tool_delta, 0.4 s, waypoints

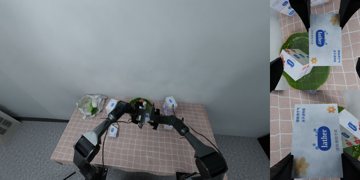R 116 785 390, -53 72 45, 22 -40 89, 54. L 43 726 395, 47 84 27, -24 41 -88, 99. Camera 962, 0 76 65, 100 -1 0

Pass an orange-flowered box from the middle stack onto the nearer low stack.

R507507495498503500459 L500505504499500500501
